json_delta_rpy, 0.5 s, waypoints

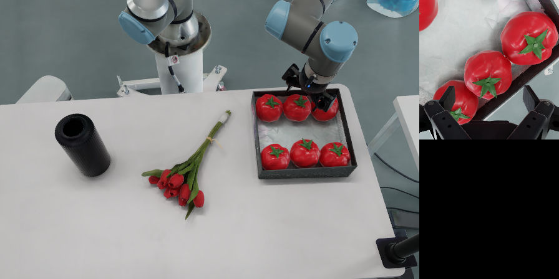R 174 490 99, -16 -8 -98, -29 -95 13, 88. Camera 834 496 973, -44 -19 -88, -41 91 1

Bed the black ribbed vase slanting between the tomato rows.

{"arm": {"position": {"x": 175.5, "y": -76.8, "z": 42.4}, "rotation": {"roll": 3.2, "pitch": -2.5, "yaw": -3.7}}}
